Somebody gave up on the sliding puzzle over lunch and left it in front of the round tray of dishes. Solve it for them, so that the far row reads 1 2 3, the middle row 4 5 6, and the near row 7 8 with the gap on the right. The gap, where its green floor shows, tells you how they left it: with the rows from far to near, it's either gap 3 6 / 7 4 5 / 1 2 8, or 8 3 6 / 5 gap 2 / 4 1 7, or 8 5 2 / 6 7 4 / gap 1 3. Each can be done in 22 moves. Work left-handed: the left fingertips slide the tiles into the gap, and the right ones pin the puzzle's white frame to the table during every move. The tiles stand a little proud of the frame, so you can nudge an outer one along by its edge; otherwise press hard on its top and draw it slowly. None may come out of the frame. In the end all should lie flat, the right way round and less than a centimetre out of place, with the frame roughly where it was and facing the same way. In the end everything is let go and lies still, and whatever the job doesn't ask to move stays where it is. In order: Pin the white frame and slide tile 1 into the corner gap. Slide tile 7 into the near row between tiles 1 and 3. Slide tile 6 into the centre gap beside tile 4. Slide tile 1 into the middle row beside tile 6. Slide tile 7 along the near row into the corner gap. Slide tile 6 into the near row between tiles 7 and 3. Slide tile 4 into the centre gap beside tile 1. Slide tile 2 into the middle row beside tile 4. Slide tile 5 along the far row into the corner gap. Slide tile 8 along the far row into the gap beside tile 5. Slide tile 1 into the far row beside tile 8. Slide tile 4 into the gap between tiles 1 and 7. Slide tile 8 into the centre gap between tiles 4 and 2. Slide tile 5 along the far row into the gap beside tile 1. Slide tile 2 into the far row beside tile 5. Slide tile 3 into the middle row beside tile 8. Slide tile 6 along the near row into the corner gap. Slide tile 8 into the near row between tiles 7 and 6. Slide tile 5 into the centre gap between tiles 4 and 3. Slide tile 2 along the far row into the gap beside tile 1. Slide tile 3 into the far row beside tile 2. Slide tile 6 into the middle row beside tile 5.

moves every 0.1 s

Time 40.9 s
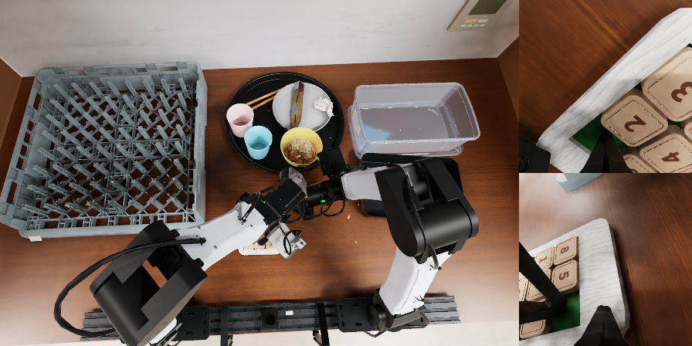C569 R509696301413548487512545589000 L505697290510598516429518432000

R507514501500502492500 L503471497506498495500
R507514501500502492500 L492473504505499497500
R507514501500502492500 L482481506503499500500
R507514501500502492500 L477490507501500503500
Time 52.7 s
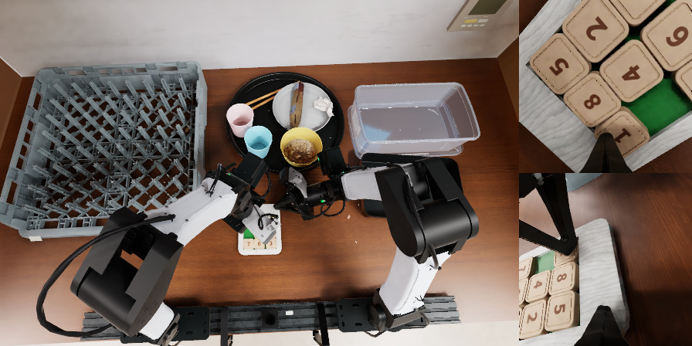C569 R509696301413548487511545589000 L492696294517598498435510425000

R506514501500502492500 L493498495506504506500
R506514501500502492500 L504478488509508504500
R507514501500502492500 L513477483510508503500
R507515501500502492500 L521479481508506500500
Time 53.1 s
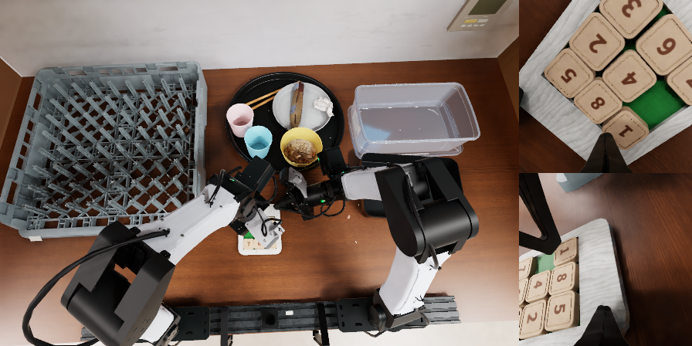C569 R509696301413548487511545589000 L495691292516599504429514431000

R507514501500502492500 L519490481504502500500
R507514501500502492500 L510497485
R507514501500502492500 L505502488500498501500
R507514501500502492500 L502506490500498502500
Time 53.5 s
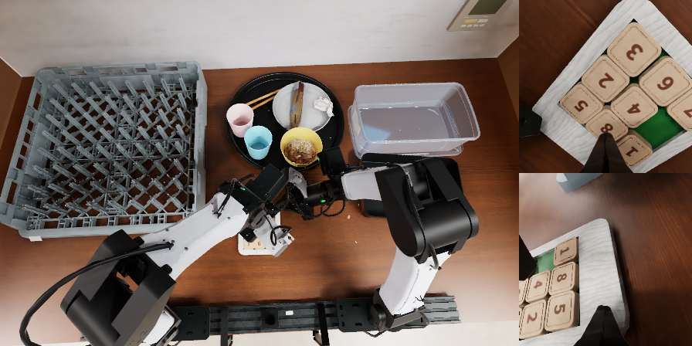C569 R509696301413548487511545589000 L499690289516599505428515432000

R507514501500502492500 L501509489499499503500
R507514501500502492500 L501512488498499503500
R507514501500502492500 L500514489498499504500
R507514501500502492500 L500514489498499504500
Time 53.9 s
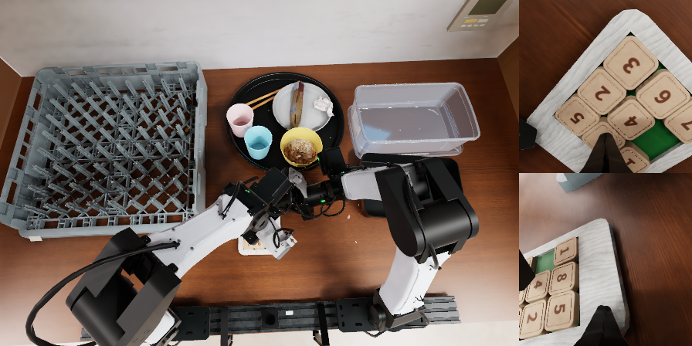C569 R509696301413548487511545589000 L500692287515599503428513431000

R507514501500502492500 L500514489498499503500
R507514501500502492500 L500513490498499503500
R506514501500502492500 L499511491499499503500
R506514501500502492500 L498509492
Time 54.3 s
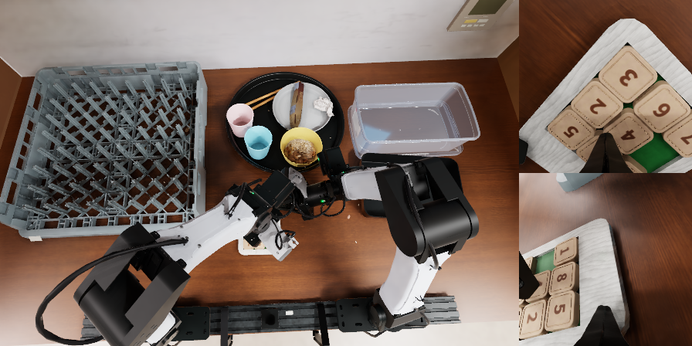C569 R509696301413548487511545589000 L501694286513599502429511431000

R507514501500502492500 L498507493
R507514501500502492500 L497507493
R507514501500502492500 L497507493
R507514501500502492500 L497507493
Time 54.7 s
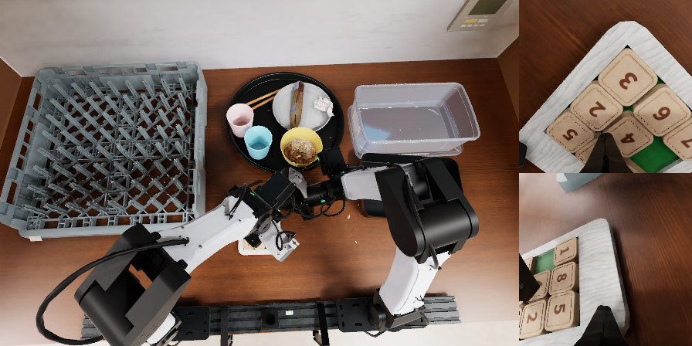C569 R509696301413548487511545589000 L501695285513599502429511431000

R507514501500502492500 L497505494
R507514501500502492500 L498503497
R507514501500502492500 L499502499
R507514501500502492500
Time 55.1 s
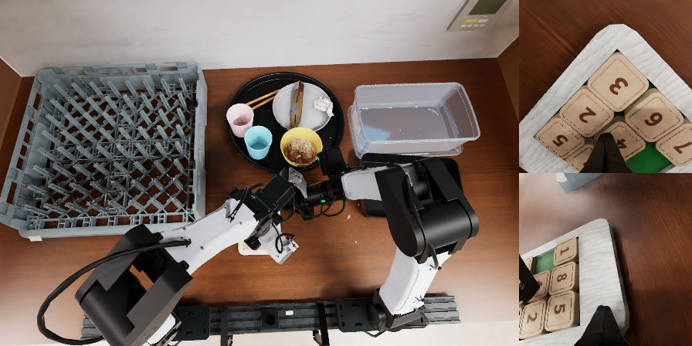C569 R509696301413548487511545589000 L500696285512599502429510430000

R507514501500502492500
R507514501500502492500
R507514501500502492500
R506514501500502492500 L497510496497501502500
R506514501500502492500 L494520493494501505500
R507514501500502492500 L491519493493500506500
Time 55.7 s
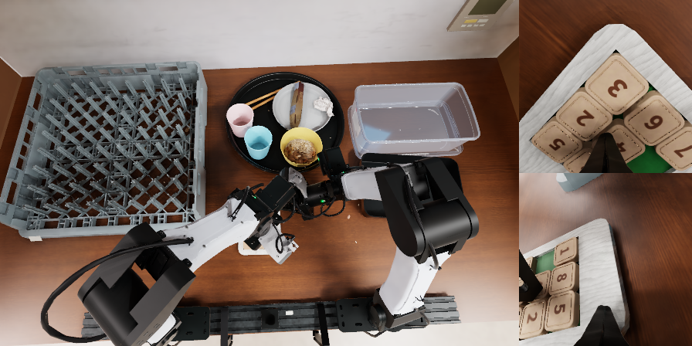C569 R509696301413548487511545589000 L500697284511599501429508430000

R507514501500502492500 L487519492492499506500
R507514501500502492500 L484518492492498506500
R507515501500502492500 L481518491492498507500
R506514501500502492500 L477518490491497507500
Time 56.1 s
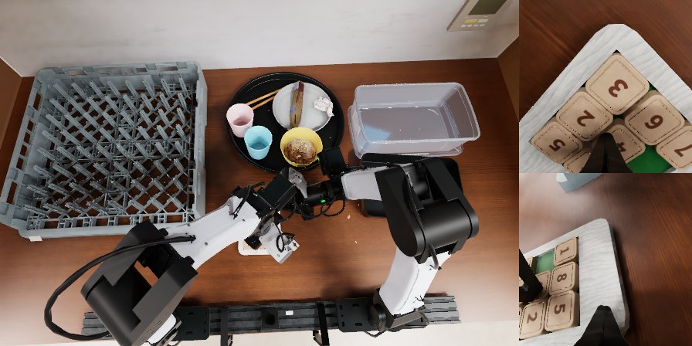C569 R509696301413548487511545589000 L500697284510599500429507430000

R506514501500502492500 L475518491491497508500
R507514501500502492500 L471518491491496509500
R507514501500502492500 L468517490491496510500
R506514501500502492500 L465517490491496511500
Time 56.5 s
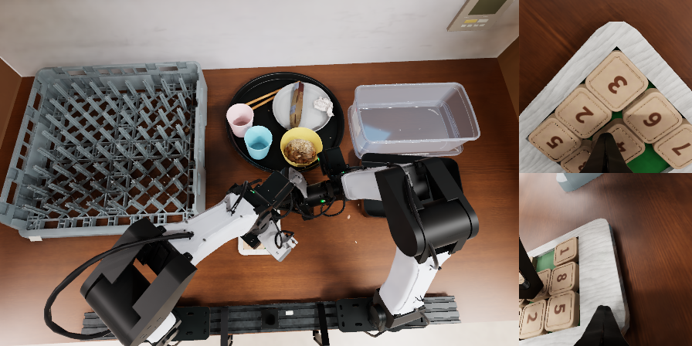C569 R509696301413548487511545589000 L499696285512599497431506428000

R507514501500502492500 L463517490491496512500
R507514501500502492500 L463517490491497512500
R507514501500502492500 L463517490491497512500
R507514501500502492500 L463517490491498512500
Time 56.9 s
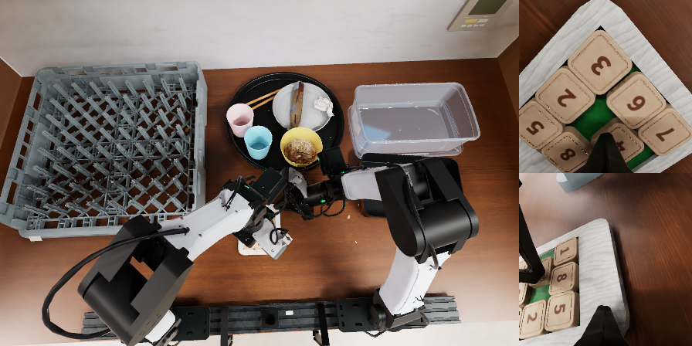C569 R509696301413548487511545589000 L496696284510599493433502426000

R507514501500502492500 L463516490491498512500
R506514501500502492500 L463516490492498512500
R506514501500502492500 L463516490492498512500
R507514501500502492500 L464516490492499512500
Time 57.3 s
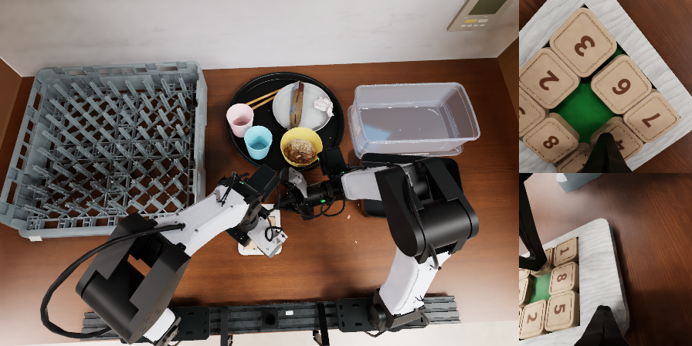C569 R509696301413548487511545589000 L492696284509599490434498425000

R507514501500502492500 L463516490492499512500
R506514501500502492500 L464516490493499513500
R507514501500502492500 L465516490494499513500
R507514501500502492500 L476506493499501510500
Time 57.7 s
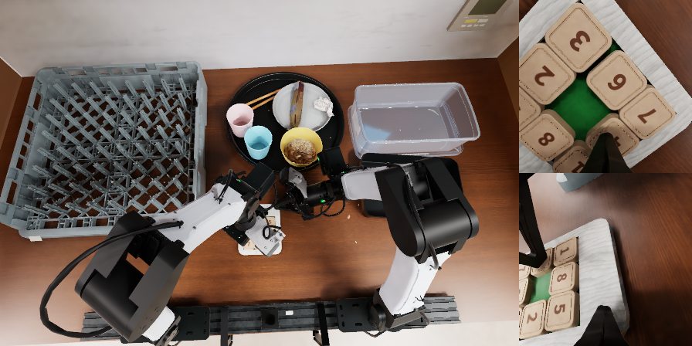C569 R509696301413548487511545589000 L492696284510599488434497424000

R507514501500502492500 L486497497504503507500
R507514501500502492500 L495488501509505503500
R507514501500502492500 L505480505513506499500
R507514501500502492500 L513478516516505496500
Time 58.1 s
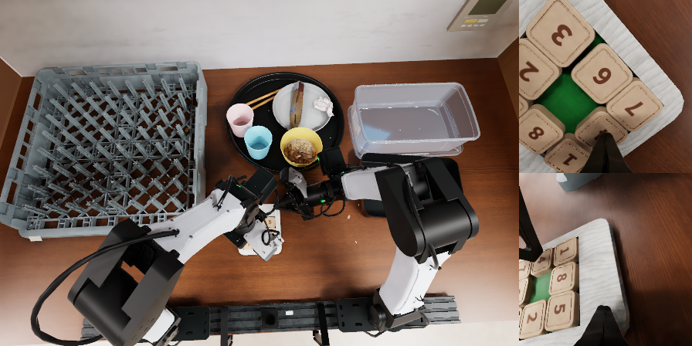C569 R509696301413548487511545589000 L491695284506600495432501427000

R506514501500502492500 L516479527519504495500
R507514501500502492500 L513484530519503496500
R507514501500502492500 L511485528517502497500
R507515501500502492500 L507486521513502498500
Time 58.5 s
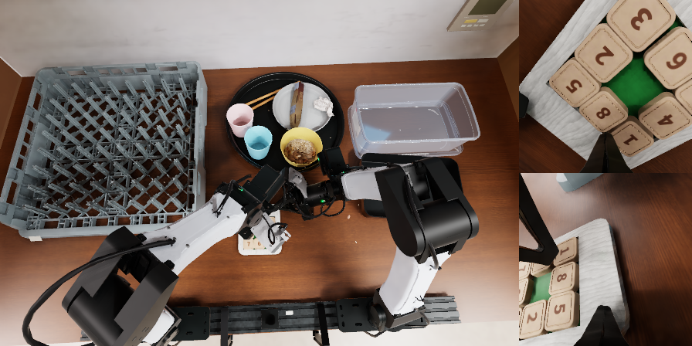C569 R509696301413548487511545589000 L496693293511599512431516430000

R507514501500502492500 L504492515509502500500
R507514501500502492500 L503497512507501500500
R506514501500502492500 L503501510505501501500
R506514501500502492500 L501505507503501502500
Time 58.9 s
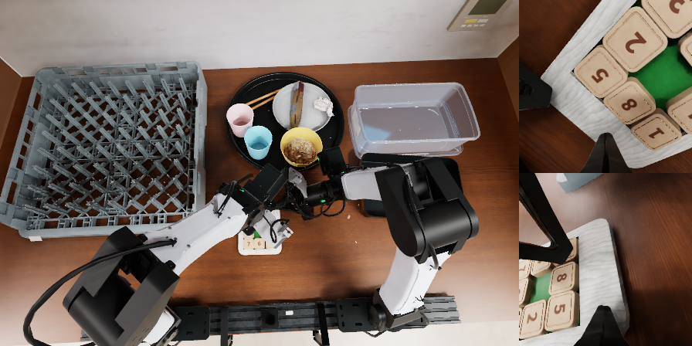C569 R509696301413548487511545589000 L497692296512598518431521431000

R507514501500502492500 L500508505502501502500
R507514501500502492500 L500507505
R507514501500502492500 L500506504501501502500
R507514501500502492500 L500507504
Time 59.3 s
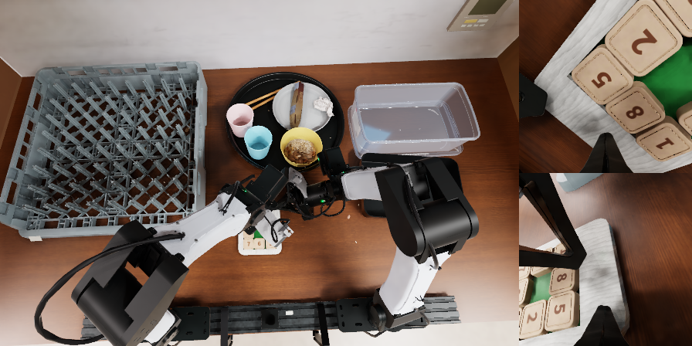C569 R509696301413548487511545589000 L497695297510598519431521431000

R507514501500502492500 L500504504
R507514501500502492500 L501500504
R507514501500502492500 L502497504
R507514501500502492500 L502497504
R507515501500502492500 L502497503
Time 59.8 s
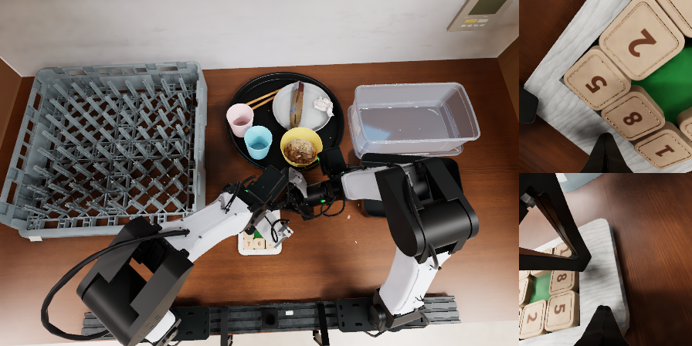C569 R509696301413548487511545589000 L497697297509598519430520431000

R507514501500502492500 L502497503
R507514501500502492500 L502497503
R506514501500502492500 L502497503
R506514501500502492500 L502497503
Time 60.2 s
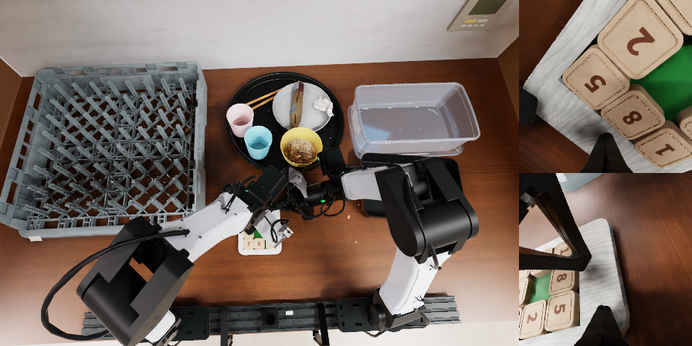C569 R509696301413548487511545589000 L497697297509598519430520432000

R507514501500502492500 L502497503
R507514501500502492500 L502497503
R507514501500502492500 L502497502
R507514501500502492500 L501498502
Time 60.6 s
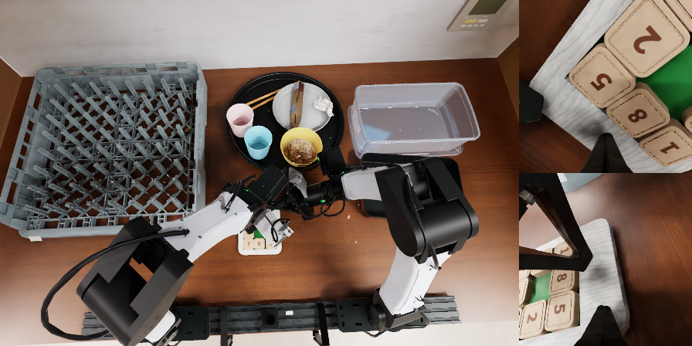C569 R509696301413548487511545589000 L497696298509598520430520432000

R507514501500502492500
R507514501500502492500
R507514501500502492500
R506514501500502492500 L500505500500499501500
R507514501500502492500 L500510500
R507514501500502492500 L497510499499499502500
R507514501500502492500 L494508496497498502500
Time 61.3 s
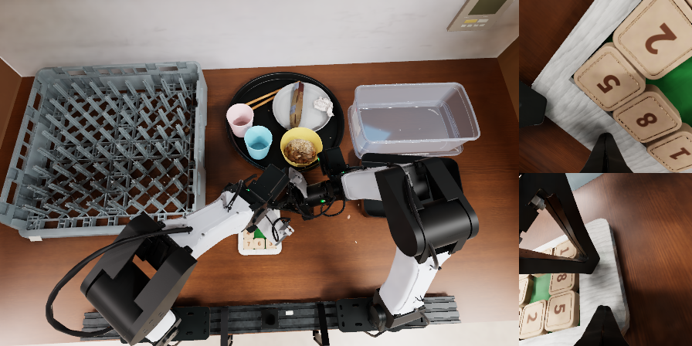C569 R509696301413548487511545589000 L498697299509597521430521432000

R506514501500502492500 L495502490497498502500
R507514501500502492500 L498498485496498502500
R507514501500502492500 L498497479495498503500
R506514501500502492500 L500497476494499503500
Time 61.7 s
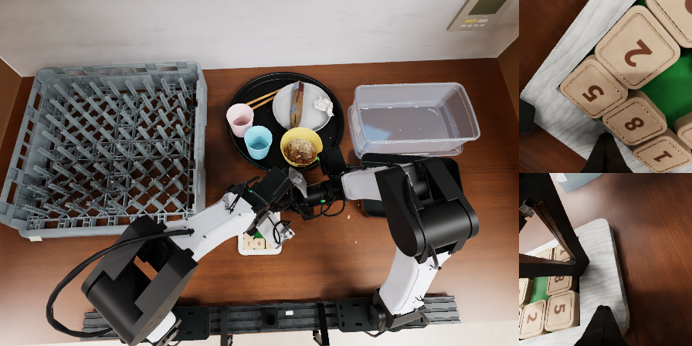C569 R509696301413548487511545589000 L497697295506598517429516431000

R506514501500502492500 L500496477495498502500
R507514501500502492500 L502495480496498501500
R507514501500502492500 L502483489500498498500
R506514501500502492500 L502472497504498494500
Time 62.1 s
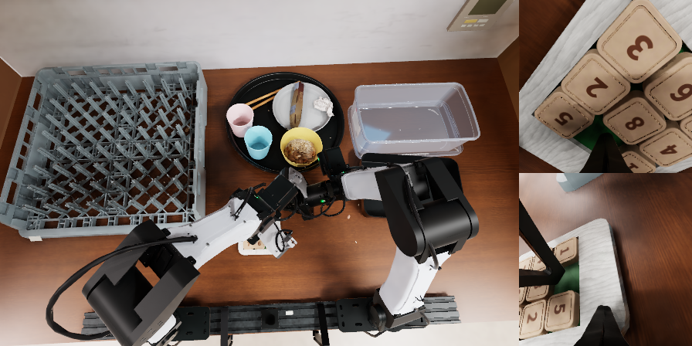C569 R509696301413548487511545589000 L498696290504599514428512431000

R506514501500502492500 L517479501503499489500
R507514501500502492500 L530494498500501485500
R507514501500502492500 L534507493496502485500
R507514501500502492500 L531513491494503487500
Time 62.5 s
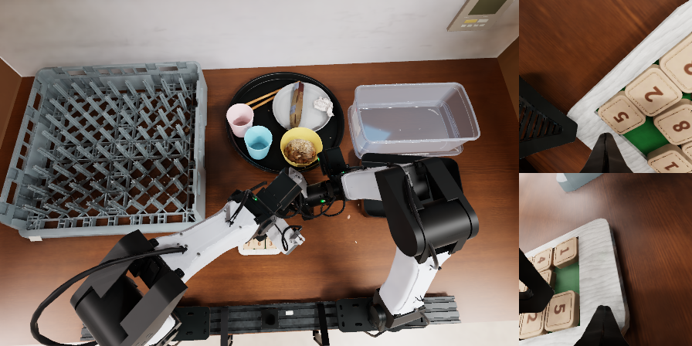C569 R509696301413548487511545589000 L507692293518596519430526434000

R506514501500502492500 L526517490493502489500
R506514501500502492500 L516514491493501493500
R507514501500502492500 L507510489493500497500
R507514501500502492500 L502512490494500499500
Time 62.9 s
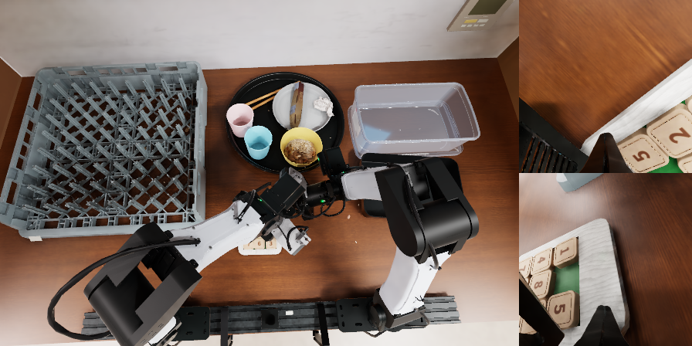C569 R509696301413548487511545589000 L511695292524596516431529434000

R507514501500502492500 L502515492495500500500
R507515501500502492500 L499514492495500500500
R507514501500502492500 L497510492495500501500
R507514501500502492500 L491501494496500501500
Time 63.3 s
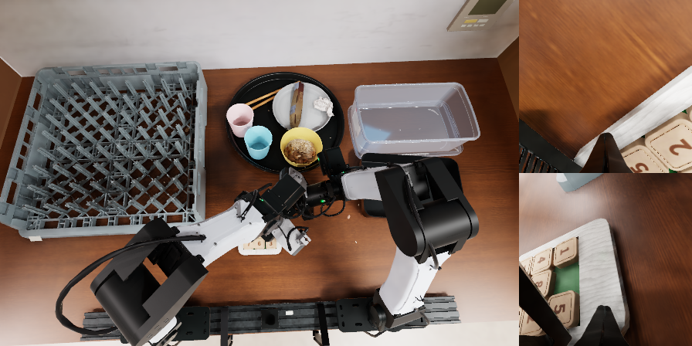C569 R509696301413548487511545589000 L511697292524596515430527434000

R507514501500502492500 L486497495496500501500
R506514501500502492500 L481496495495500502500
R507514501500502492500 L475495496494499503500
R507515501500502492500 L477495498495499503500
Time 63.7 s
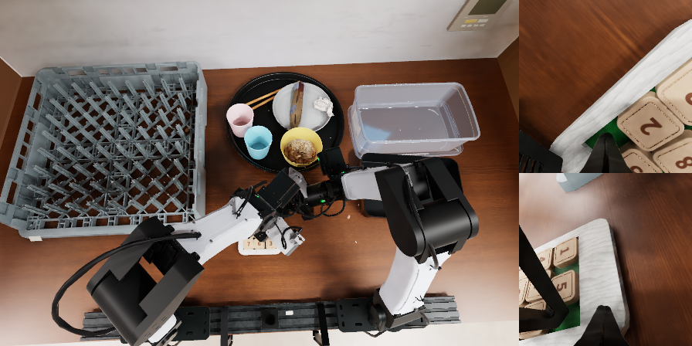C569 R509696301413548487511545589000 L506698291519598510429520432000

R506514501500502492500 L481493499497500501500
R507514501500502492500 L491482500501500497500
R507514501500502492500 L498471501503500494500
R507514501500502492500 L504475489501500496500
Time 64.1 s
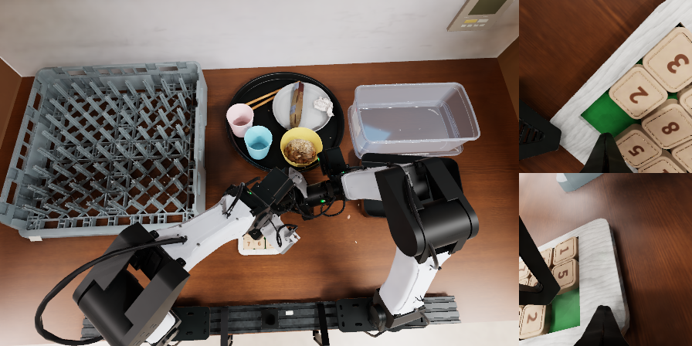C569 R509696301413548487511545589000 L503693292519597511429522433000

R506514501500502492500 L507484480
R506514501500502492500 L510491477497499499500
R507514501500502492500 L507499479496499500500
R507514501500502492500 L502505485495498501500
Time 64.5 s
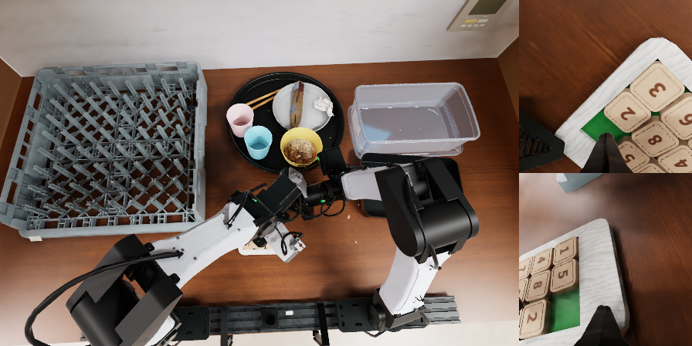C569 R509696301413548487511545589000 L506691287520598510428521434000

R507514501500502492500 L499507488496497502500
R507515501500502492500 L498510488495498502500
R506514501500502492500 L497512488495498503500
R506514501500502492500 L495514488494498504500
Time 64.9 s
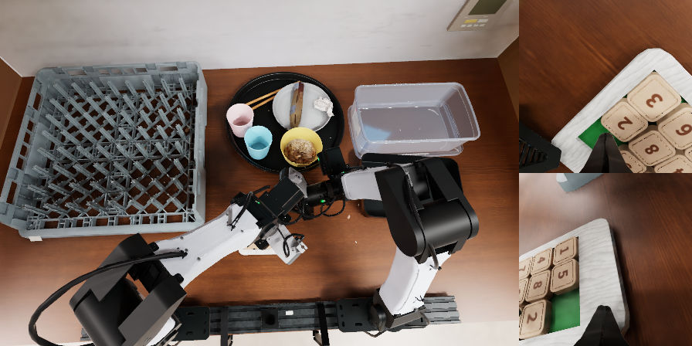C569 R509696301413548487511545589000 L507692285519598508429519433000

R507514501500502492500 L495514487494498504500
R507514501500502492500 L496514488494498504500
R506514501500502492500 L496511490495499503500
R507514501500502492500 L496508491496499502500
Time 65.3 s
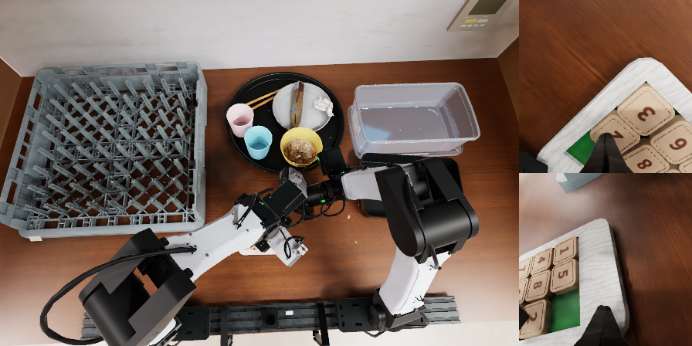C569 R509696301413548487511545589000 L507695284516598506428516432000

R507514501500502492500 L497505493497499501500
R506514501500502492500 L497504493497499501500
R507514501500502492500 L497504492497499501500
R507514501500502492500 L497505492497499501500
R506514501500502492500 L497504493497499501500
R506514501500502492500 L496504494497499501500
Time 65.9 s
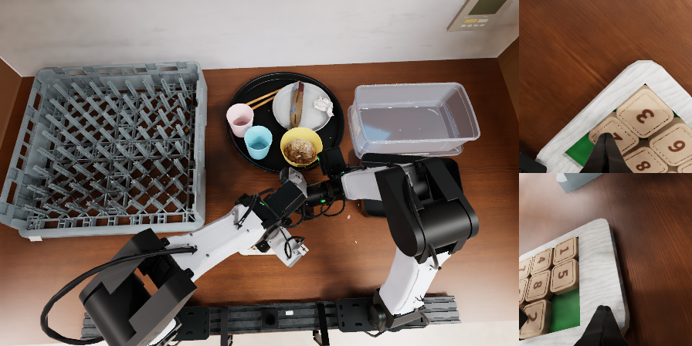C569 R509696301413548487511545589000 L507695284516599505429515431000

R507514501500502492500 L497504494
R507514501500502492500 L497504495
R507514501500502492500 L498503497
R506514501500502492500 L499502498
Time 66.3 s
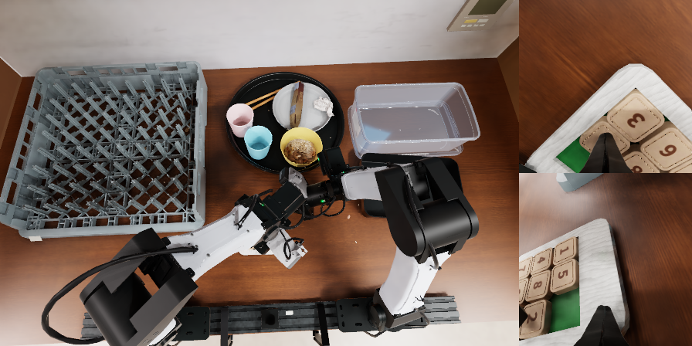C569 R509696301413548487511545589000 L506696282515599504429514431000

R506514501500502492500
R507514501500502492500
R507514501500502492500
R507514501500502492500 L493511497497499504500
R507514501500502492500 L486521494494499508500
R507514501500502492500 L482518499494496507500
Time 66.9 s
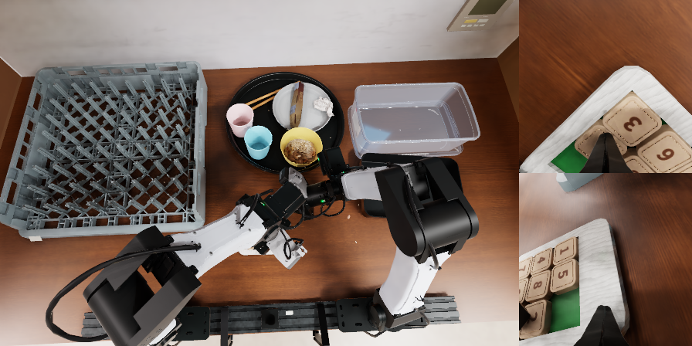C569 R509696301413548487511545589000 L506696282514599502429512430000

R507514501500502492500 L477517503494494507500
R507514501500502492500 L478517507496494505500
R506514501500502492500 L479517510498494505500
R507514501500502492500 L478518514501494506500
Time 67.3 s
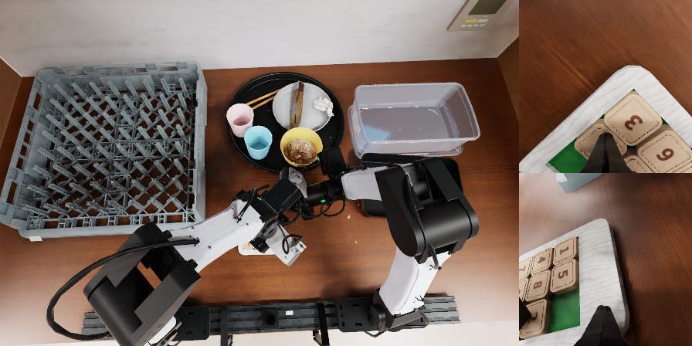C569 R509696301413548487511545589000 L506696282518598497432510428000

R507514501500502492500 L478518518503494507500
R507514501500502492500 L478518521504495507500
R507514501500502492500 L478518522505495507500
R507514501500502492500 L478519523506496507500
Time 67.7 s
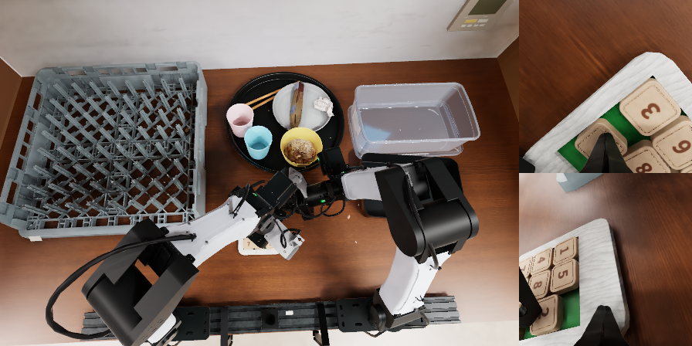C569 R509696301413548487511545589000 L506696286521598500435514425000

R506514501500502492500 L478519524506496507500
R506514501500502492500 L477519522506497507500
R507514501500502492500 L477520522506497508500
R507514501500502492500 L477520520505498508500
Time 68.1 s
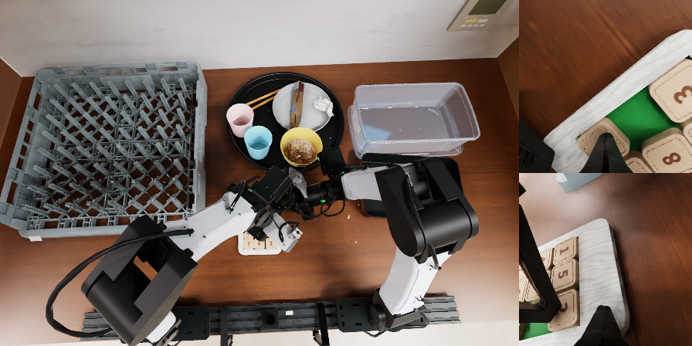C569 R509696301413548487511545589000 L506696290524597504436519425000

R507514501500502492500 L477520521506498508500
R507514501500502492500 L477520520506498509500
R506514501500502492500 L476520518505497510500
R507514501500502492500 L482509513507499509500
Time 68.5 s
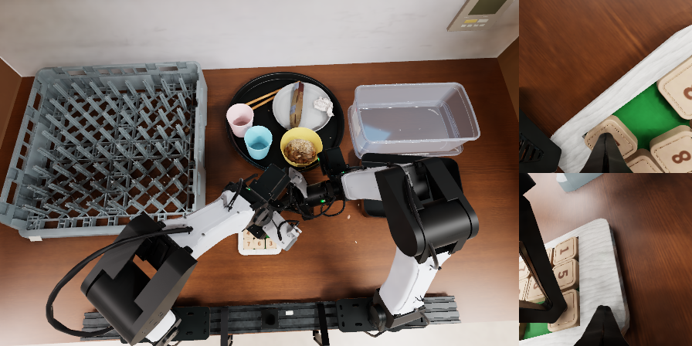C569 R509696301413548487511545589000 L506696292527596504436521426000

R507514501500502492500 L488498509509501507500
R507514501500502492500 L494488505511503505500
R507515501500502492500 L500478502512504503500
R506514501500502492500 L502478489507504504500
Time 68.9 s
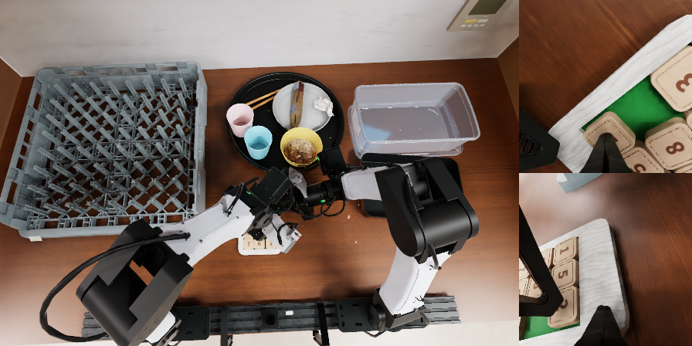C569 R509696301413548487511545589000 L505696291523597508434522428000

R507514501500502492500 L504479477502504504500
R507514501500502492500 L502484471499503505500
R507514501500502492500 L502486474498501504500
R507514501500502492500 L501488482499499503500
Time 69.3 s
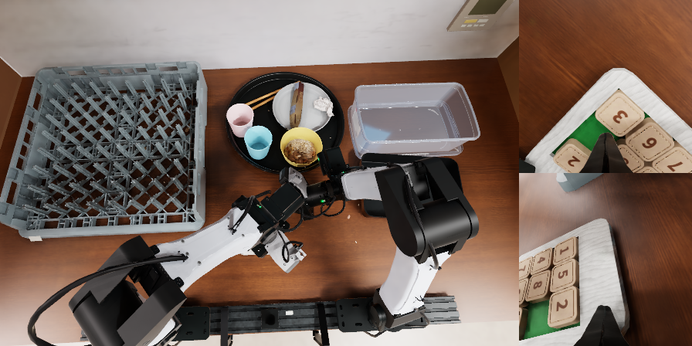C569 R509696301413548487511545589000 L505693279515599500428512432000

R506514501500502492500 L501494488500498503500
R507514501500502492500 L501498492500498503500
R507514501500502492500 L501500494500498503500
R506514501500502492500 L499502496500499503500
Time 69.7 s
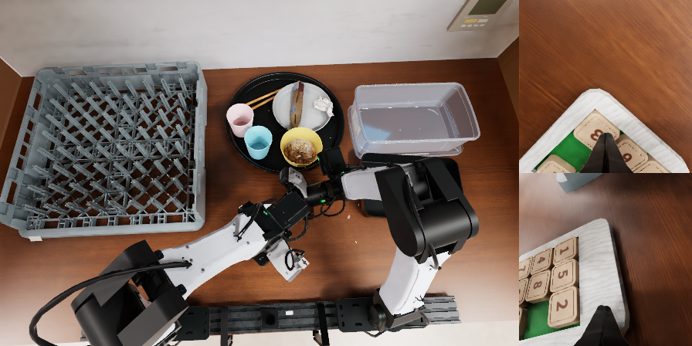C569 R509696301413548487511545589000 L505693274512599497428507431000

R506514501500502492500 L499504497500499503500
R507514501500502492500 L498505497500499504500
R507514501500502492500 L498505497500499504500
R507514501500502492500 L498505497500499504500
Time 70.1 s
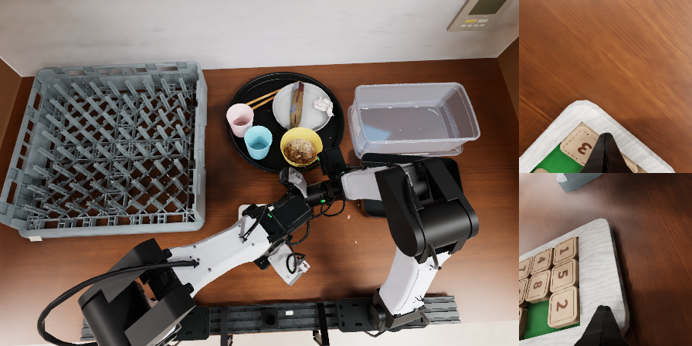C569 R509696301413548487511545589000 L505695271509599494428502431000

R507514501500502492500 L498505498500500503500
R506514501500502492500 L499503500
R507514501500502492500 L499501502
R507514501500502492500 L499500502
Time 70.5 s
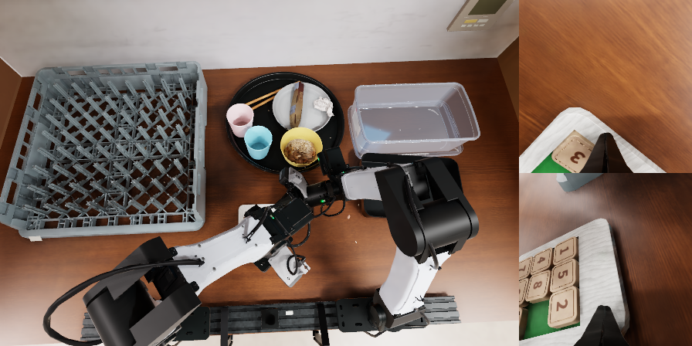C569 R509696301413548487511545589000 L505696271507600493428500431000

R507514501500502492500 L499499502
R506514501500502492500 L499499503
R507514501500502492500 L499499503
R507514501500502492500 L499499503
R507514501500502492500 L500499502
R507514501500502492500
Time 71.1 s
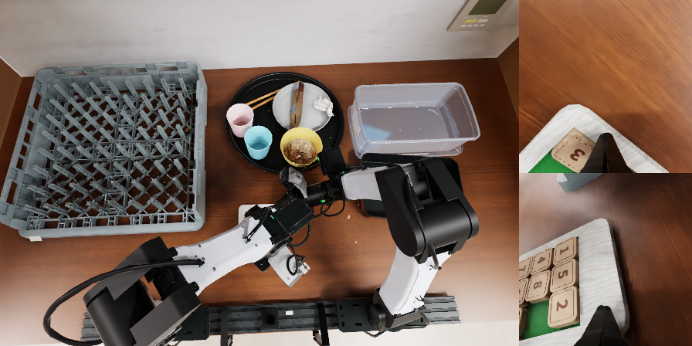C569 R509696301413548487511545589000 L504696271506600494428501431000

R507514501500502492500
R506514501500502492500
R506514501500502492500
R507514501500502492500
R507514501500502492500
R507514501500502492500 L501506500500500501500
R506514501500502492500 L501512500499500502500
R507514501500502492500 L501512502
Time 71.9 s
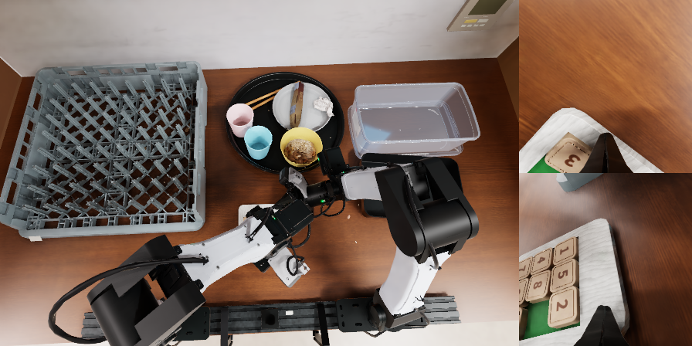C569 R509696301413548487511545589000 L504697270504600494428499431000

R507514501500502492500 L502507504500499500500
R506514501500502492500 L503503513502499497500
R506514501500502492500 L504500520504499495500
R507514501500502492500 L504500526505500493500
